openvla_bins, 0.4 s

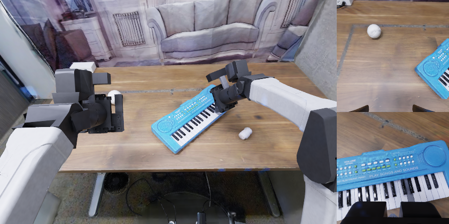R 205 -4 725, -28 14 95, 87 -39 32, 0. L -182 44 529, 0 -6 100, 100 -4 0, 74. Camera 634, -3 -69 -73

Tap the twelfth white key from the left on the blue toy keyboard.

124 129 137 126 124 125 0 128 128 128 128 128 128 255
